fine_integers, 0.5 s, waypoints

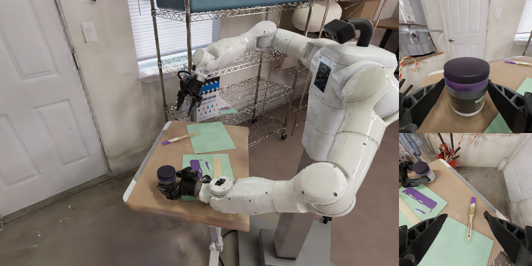R 592 -133 175, 36 35 -86, 71 -70 1, 81. L 595 189 34, 88 -40 -25, -41 -91 0, 84. Camera 386 803 666, 11 -83 -54, -99 -13 0
59184,-13334,17523,-26343,-11075,-7173,8066,59546,18928,3434,22463,-4866,17443,8397

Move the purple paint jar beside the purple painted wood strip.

59178,-13349,17510,-26353,-11092,-7175,8005,53627,21435,6936,22419,-4867,17474,8500
